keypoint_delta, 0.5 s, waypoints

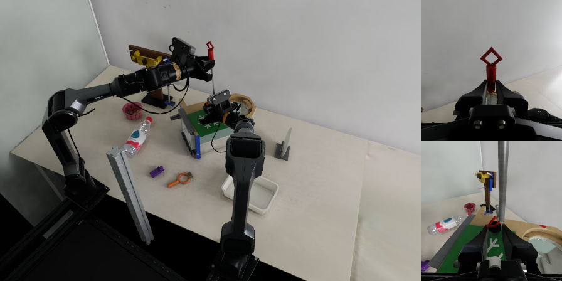R -7 788 867, -55 32 77, 81 0 58, 25. L -4 557 831, 74 19 65, 66 -2 -75, 17. Camera 993, 0 75 66, 100 0 0

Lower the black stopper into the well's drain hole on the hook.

R504463495520500515480500487 L500501501488501512510501487
